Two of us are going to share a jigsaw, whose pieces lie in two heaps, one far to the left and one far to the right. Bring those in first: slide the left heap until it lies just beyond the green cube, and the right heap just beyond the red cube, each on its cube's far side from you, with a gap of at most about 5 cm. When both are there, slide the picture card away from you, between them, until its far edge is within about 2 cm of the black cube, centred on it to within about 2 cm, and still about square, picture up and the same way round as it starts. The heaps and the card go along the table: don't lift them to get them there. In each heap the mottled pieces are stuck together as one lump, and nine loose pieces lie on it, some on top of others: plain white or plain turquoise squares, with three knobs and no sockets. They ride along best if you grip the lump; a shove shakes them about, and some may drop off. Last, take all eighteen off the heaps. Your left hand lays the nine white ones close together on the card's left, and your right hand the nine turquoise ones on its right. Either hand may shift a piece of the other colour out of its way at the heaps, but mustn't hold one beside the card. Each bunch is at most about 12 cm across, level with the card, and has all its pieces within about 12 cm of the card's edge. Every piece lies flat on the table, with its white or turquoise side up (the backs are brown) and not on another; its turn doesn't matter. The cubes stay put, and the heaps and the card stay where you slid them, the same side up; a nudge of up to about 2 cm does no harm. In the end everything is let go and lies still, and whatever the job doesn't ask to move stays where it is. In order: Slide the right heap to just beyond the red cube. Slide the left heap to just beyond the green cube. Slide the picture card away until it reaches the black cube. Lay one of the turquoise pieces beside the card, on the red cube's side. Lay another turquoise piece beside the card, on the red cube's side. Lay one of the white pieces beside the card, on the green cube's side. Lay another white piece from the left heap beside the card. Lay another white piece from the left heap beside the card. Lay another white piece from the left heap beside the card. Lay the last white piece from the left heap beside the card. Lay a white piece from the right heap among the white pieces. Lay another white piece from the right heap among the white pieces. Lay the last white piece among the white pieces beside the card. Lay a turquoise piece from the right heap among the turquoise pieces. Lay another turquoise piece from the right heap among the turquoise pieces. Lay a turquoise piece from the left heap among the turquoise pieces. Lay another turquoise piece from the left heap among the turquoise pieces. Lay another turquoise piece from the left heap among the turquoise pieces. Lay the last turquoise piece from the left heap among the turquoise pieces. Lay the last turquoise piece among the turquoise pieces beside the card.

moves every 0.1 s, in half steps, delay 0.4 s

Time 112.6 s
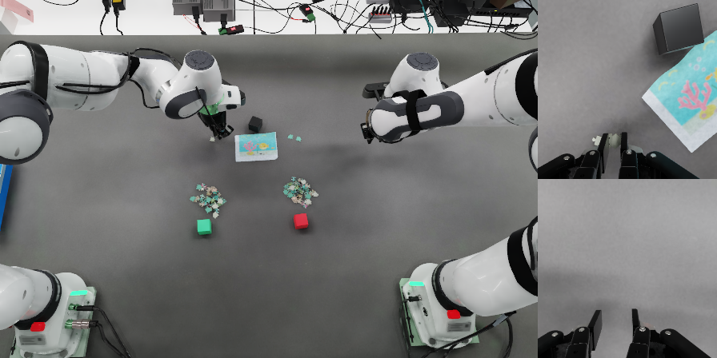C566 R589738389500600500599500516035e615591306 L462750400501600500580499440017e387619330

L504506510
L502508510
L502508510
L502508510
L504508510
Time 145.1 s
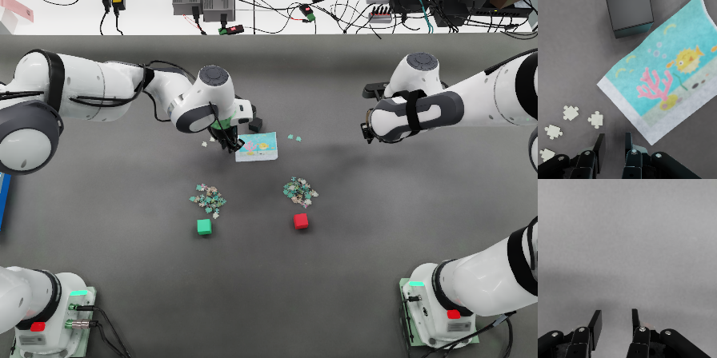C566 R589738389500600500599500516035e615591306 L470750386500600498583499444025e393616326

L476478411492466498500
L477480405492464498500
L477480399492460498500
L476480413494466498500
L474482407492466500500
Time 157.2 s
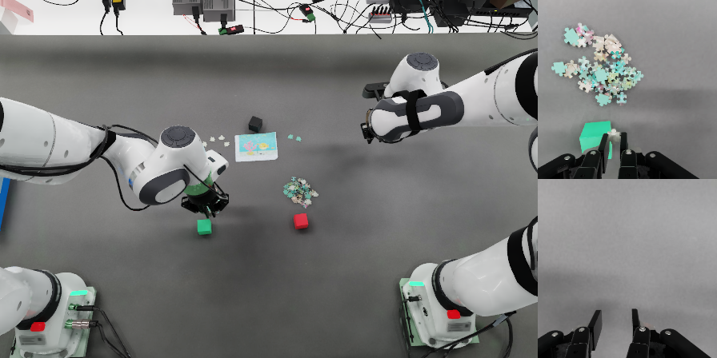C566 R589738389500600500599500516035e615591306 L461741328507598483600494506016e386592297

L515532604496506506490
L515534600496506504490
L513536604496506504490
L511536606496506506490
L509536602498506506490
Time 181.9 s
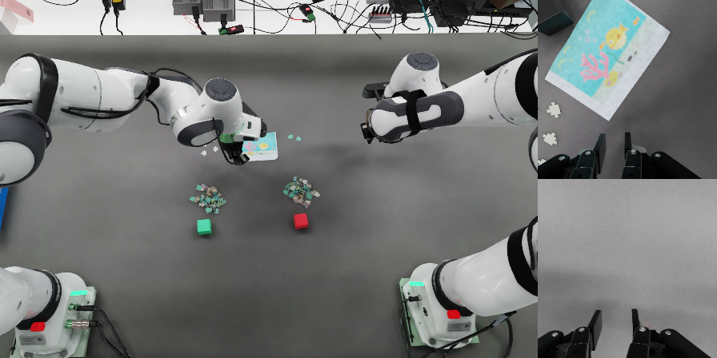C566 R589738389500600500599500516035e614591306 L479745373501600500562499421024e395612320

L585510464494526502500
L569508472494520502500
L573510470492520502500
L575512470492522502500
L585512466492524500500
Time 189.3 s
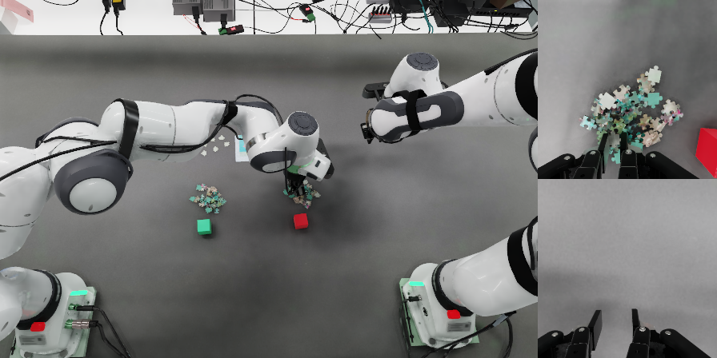C566 R589738389500600500599500516035e614591306 L524753354501600496528495404017e419638319

L498494500
L496494500
L496498498
L496498498
L496500498
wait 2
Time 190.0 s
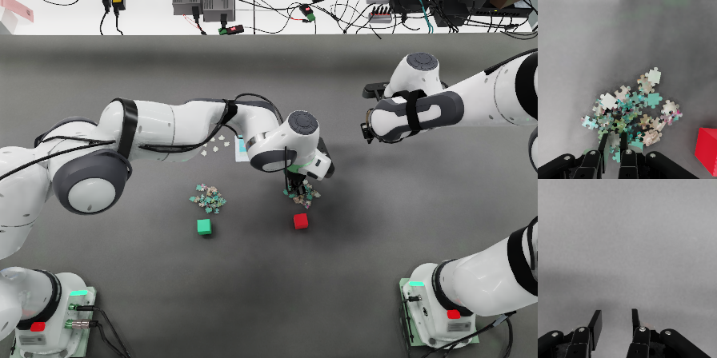C566 R589738389500600500599500516035e614591306 L524752354502600496528496404017e419638319

hold
L498490498
L496480498
L492470496
L490464496
L482460494
L474460491
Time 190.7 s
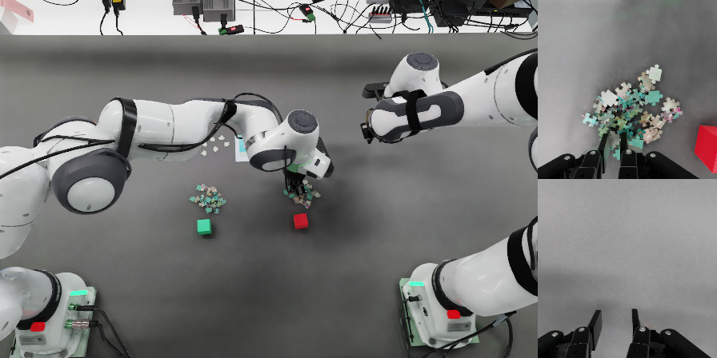C566 R589738389500600500599500516035e614591306 L523752354501600495528495404017e418637319

L478472491
L486484494
L494494494
L502500494
L506502496
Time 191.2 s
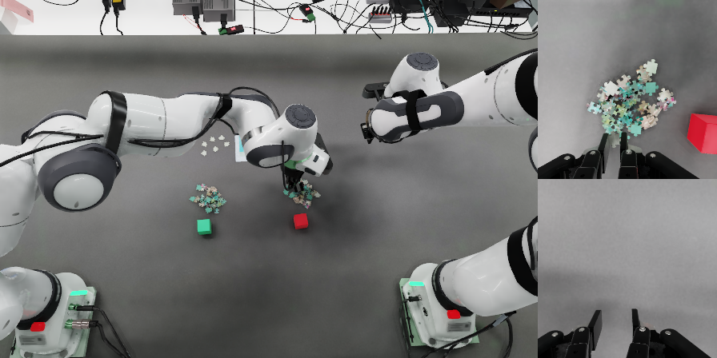C566 R589738389500600500599500516035e614591306 L520745354501600495528495404017e416632319

L508502498
L508500500
L508500500
L506502502
L506502502
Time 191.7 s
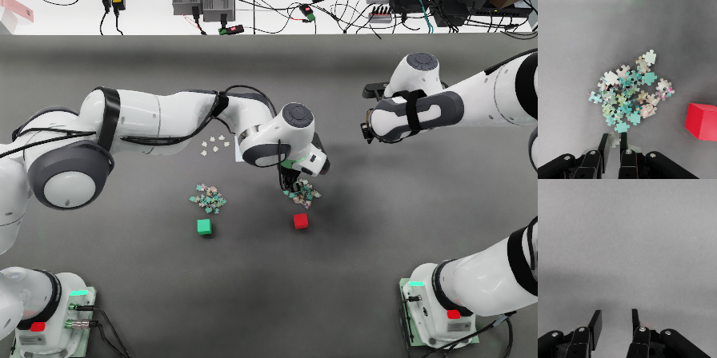C566 R589738389500600500599500516035e614591306 L518744353500600495528495404017e414629319

L506504502
L504504502
L504504500
L502504500
L502504500
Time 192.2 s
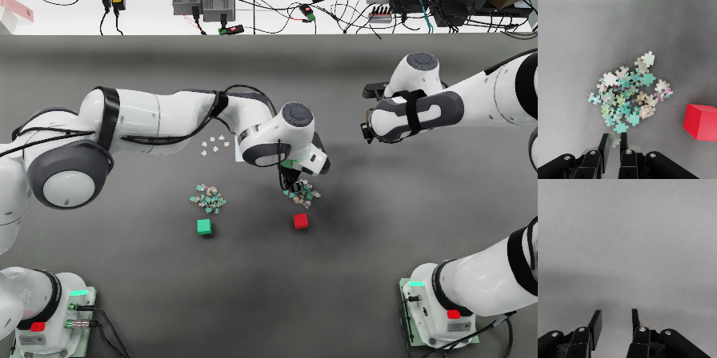C566 R589738389500600500599500516035e614591306 L519744353501600495528495404017e414629319

L502504500
L476504517
L451504535502502502500
L445504539
L429498546502506504500
L419492548504508506500
L411486550504510506500
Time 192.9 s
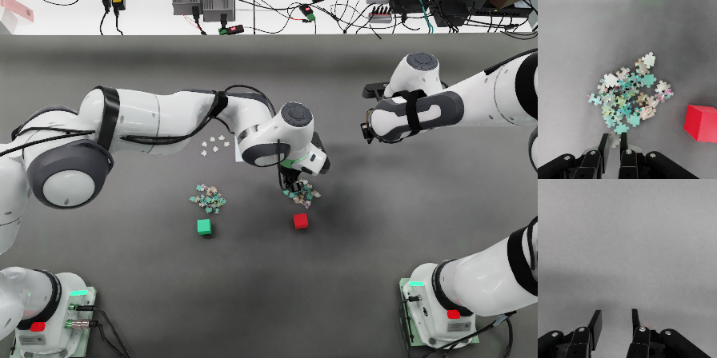C566 R589738389500600500599500516035e614591306 L518745354501600495529495404017e413629320

L431484534506510506500
L429484536506510506500
L425486536506512508500
L415488544508514508500
L431488538508512508500
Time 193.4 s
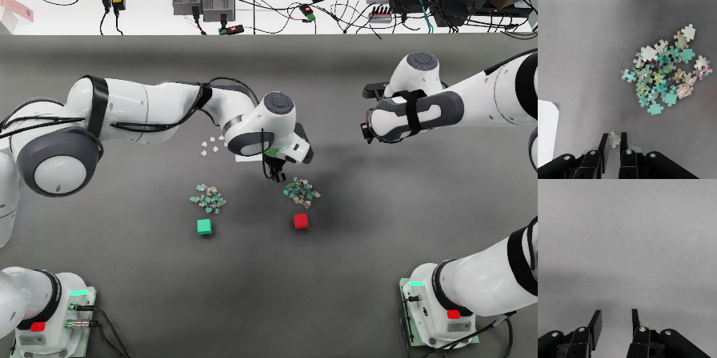C566 R589738389500600500599500516035e614591306 L507747363500600494529494404017e408627323

L425488544508510508500
L421490548508512508500
L413492554508512510500
L429490544508510508500
L425492546508510508500
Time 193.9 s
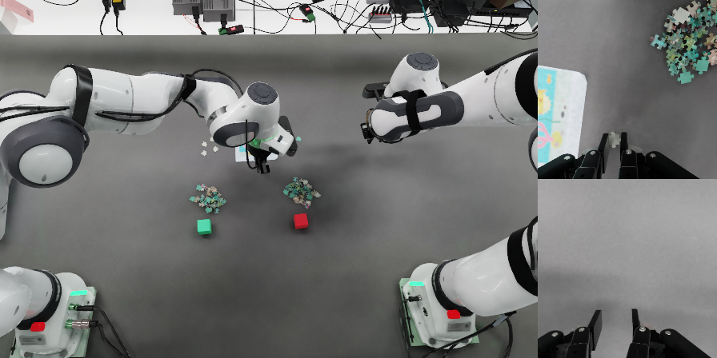C566 R589738389500600500599500516035e614591306 L495747370497600494525495403017e402624325

L423492548508510506500
L413494554508510506500
L406500558508508506500
L404506557508506504500
L429508540506506504500
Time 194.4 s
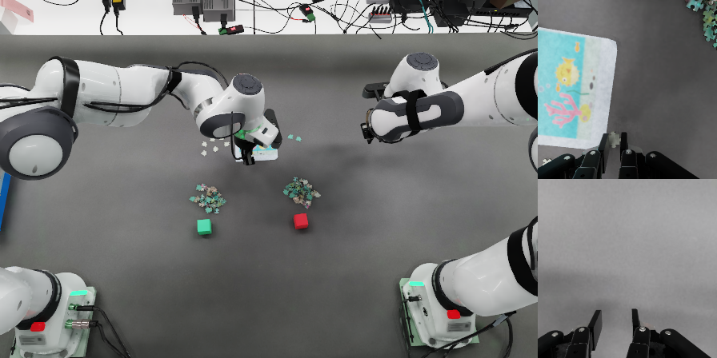C566 R589738389500600500599500516035e614591306 L484748376494600494523496403017e398622327

L455506523506508504500
L476502511506508504500
L490500506508508504500
L492500506508508504500
L492502508506506504500
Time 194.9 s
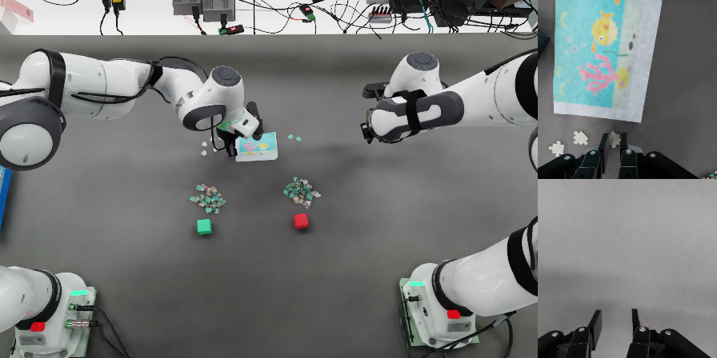C566 R589738389500600500599500516035e614591306 L471751385494600495523497403017e392621329

L492500510506506506500
L492500512506506506500
L492500512506506506500
L492502514506506504500
L492502514506504504500
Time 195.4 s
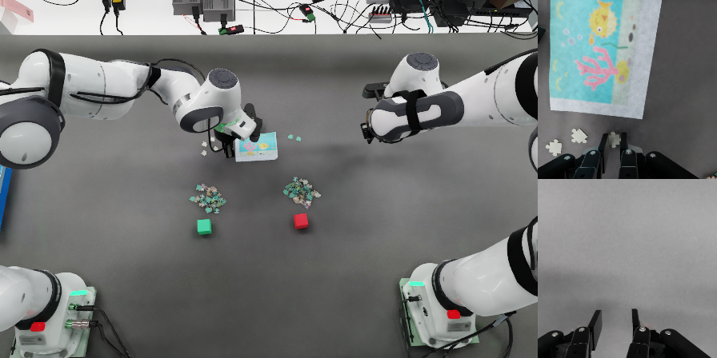C566 R589738389500600500599500516035e614591306 L469753384494600495522497402017e392621330

L492502514506504504500
L494502512506506504500
L494502512506506504500
L496502510506504504508
L498500508504502502508
L500498506502502502507
L500496504
L500496504
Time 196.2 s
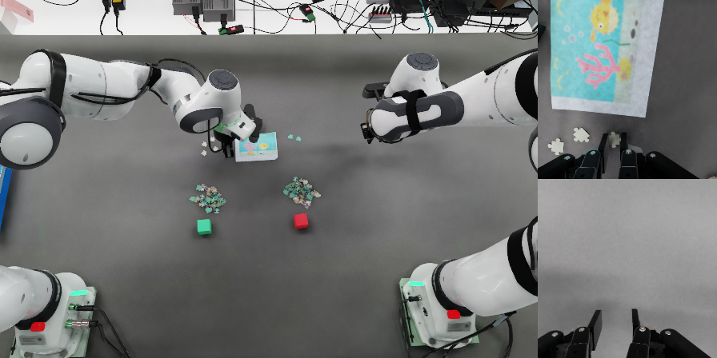C566 R589738389500600500599500516035e614591306 L469754385492600497520499402017e392621330

L500496504
L500496504
L500496502
hold
hold
L518482488
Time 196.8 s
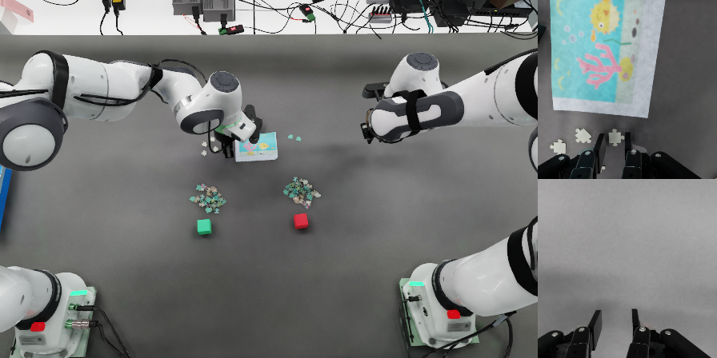C566 R589738389500600500599500516035e614591306 L469754386492600498519500402025e393621329

L539466477
L563462466
L579462454500500500500
L585470450500498498500
L585478446502496498500
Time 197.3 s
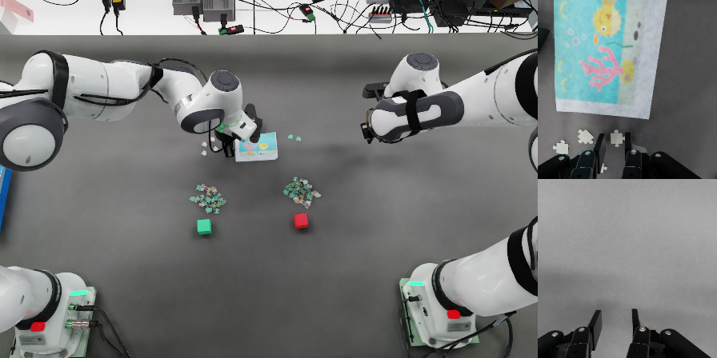C566 R589738389500600500599500516035e614591306 L470753386492600499519500402025e393621329

L583486448500496496500
L581490452500496496500
L583496454500496496500
L585502456500496496500
L587508458500496496500
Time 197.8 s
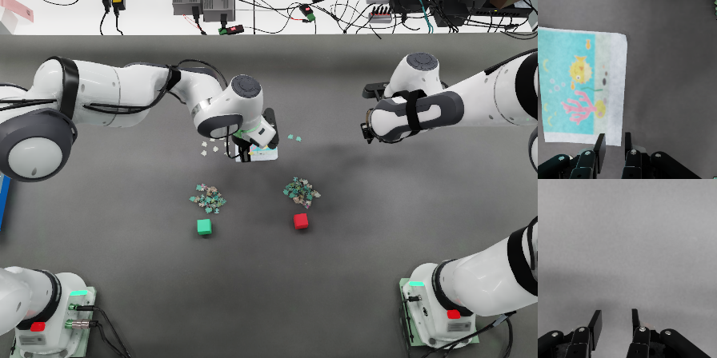C566 R589738389500600500599500516035e614591306 L484747379493600501515502401025e399621325

L591514458502496496500
L593518460502496496500
L591518460502496496500
L593520462502496496500
L593520464502496496500
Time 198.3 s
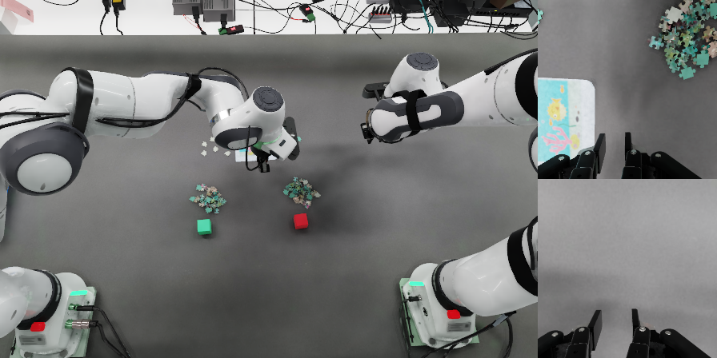C566 R589738389500600500599500516035e614591306 L499744370495600504513505401025e406622321

L591520466502496496500
L591524466504496496500
L591526466504496496500
L591526468502496496500
L587528470
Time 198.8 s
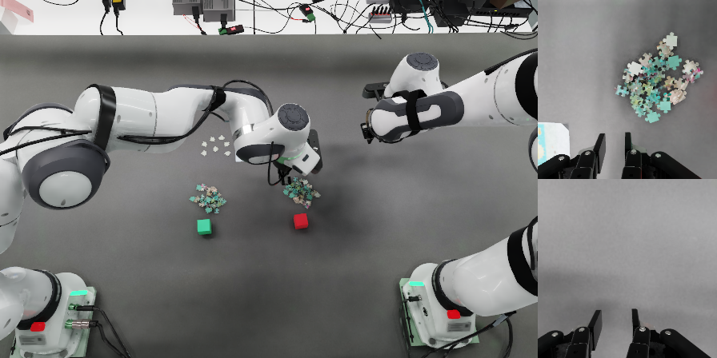C566 R589738389500600500599500516035e614591306 L516743361498600507511507401025e414628318

L579530476500494498500
L566530484500494498500
L556530490500494498500
L546528493500492498500
L536528497500492500500
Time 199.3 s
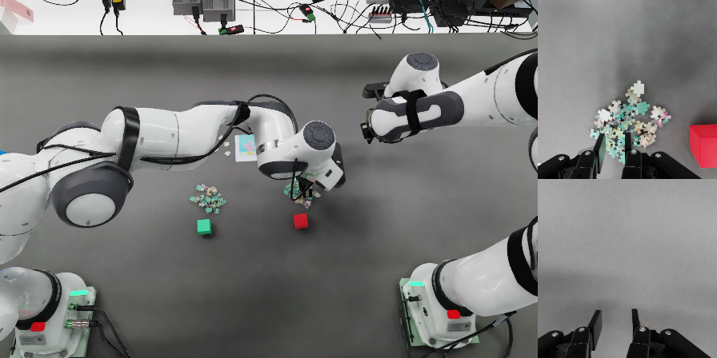C566 R589738389500600500599500516035e614591306 L531744353500600510508510401025e423636313

L528528499500492500500
L524528501500492500500
L522530501498492500500
L520530501498492500500
L520530501498494500500
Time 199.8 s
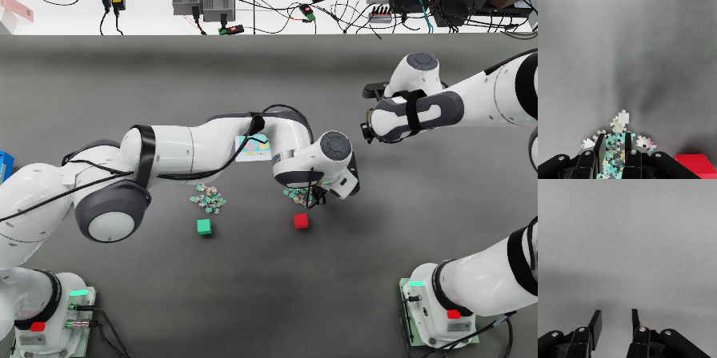C566 R589738389500600500599500516035e614591306 L541746349501599511508511401025e429645309

L516528500498494500500
L510524502
L506520504
L502518504
L500516504
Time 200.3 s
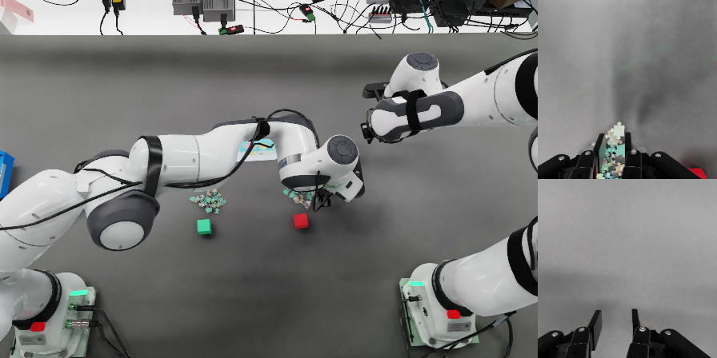C566 R589738389500600500599500516035e614591306 L544749348501599511509511401025e431651307

L500516504
L500516502
L502512500
L502508498
hold
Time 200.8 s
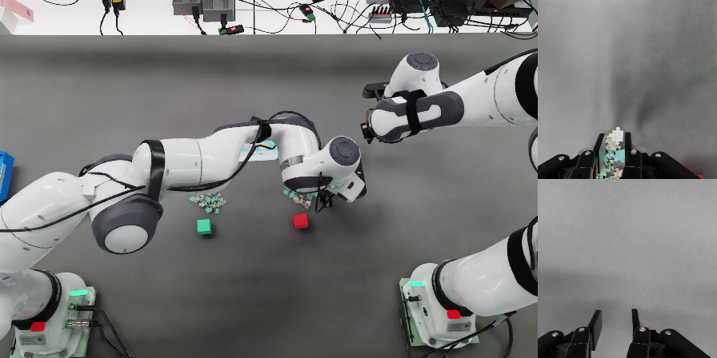C566 R589738389500600500599500516035e614591306 L545749348501599511510511401025e432653306

L502496496
L500494496
L500496498
hold
hold
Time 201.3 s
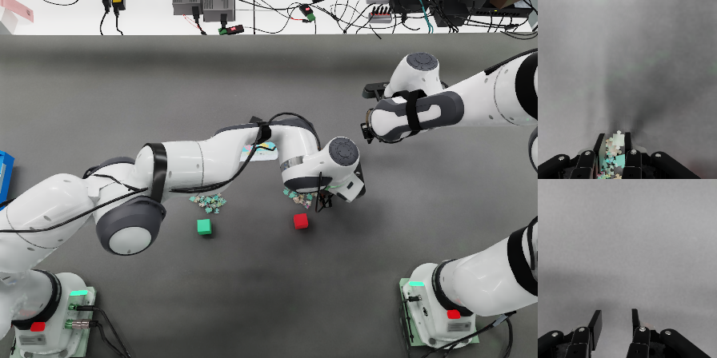C566 R589738389500600500599500516035e614591306 L545752349501599510511510401025e433656306

hold
L496504502500508502500
L496510504500516504500
L496512504498518504500
L500514504498516504500
L502516504498512502500
L506514504500510500500
L506514502500508500500
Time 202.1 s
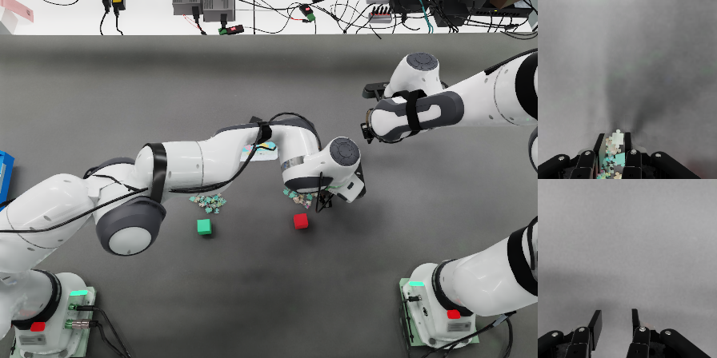C566 R589738389500600500599500516035e614591306 L544751348500599510509510401025e433656306

L506510500500508498500
L506508502500508498500
L506506502500508498500
L506504502500508498500
L506504502500508498500
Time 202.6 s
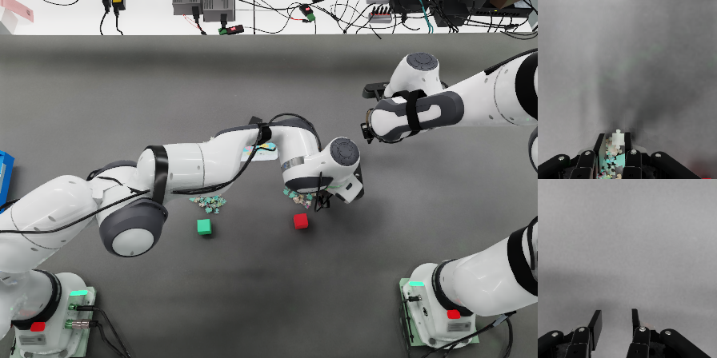C566 R589738389500600500599500516035e614591306 L544754349498600510506510401025e433658306

L506504502500508498500
L506504502500506498500
L506504502
L506504502
L506502502
L504500502
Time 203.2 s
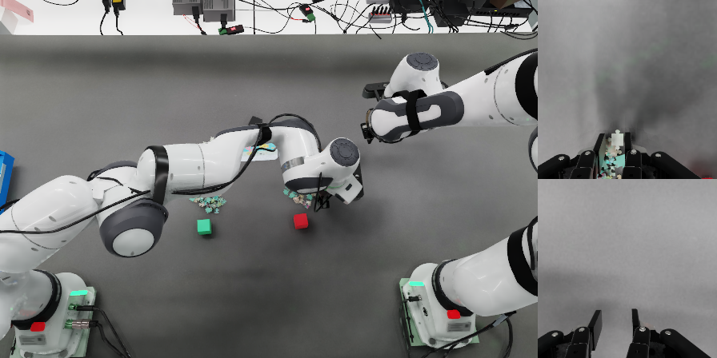C566 R589738389500600500599500516035e614591306 L544754349498600510504510401025e433659306

hold
hold
hold
L500502498
hold
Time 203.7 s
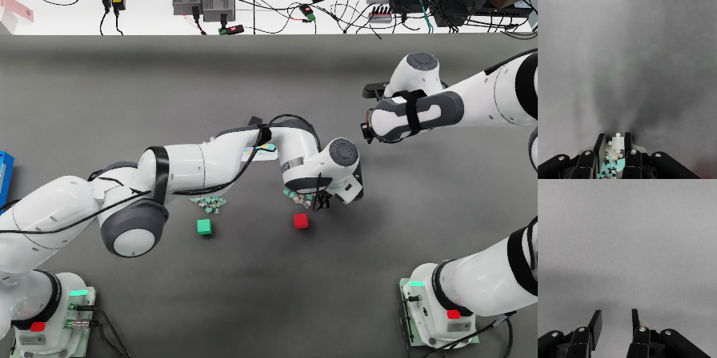C566 R589738389500600500599500516035e614591306 L544754349499600510503510401025e433659306

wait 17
L500500500500500500492
L500500500500500500492
L500500500500500500493
hold
hold
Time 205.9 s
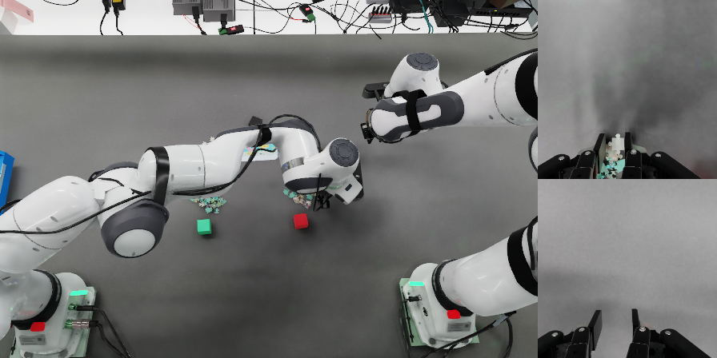C566 R589738389500600500599500516035e614591306 L544755349500600510503510401024e433659306

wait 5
L500494498
L500490498
L500490498
L500490498
L500490498
L500490498
L500490498
L498490498
L498492498
L496494498
L496496498
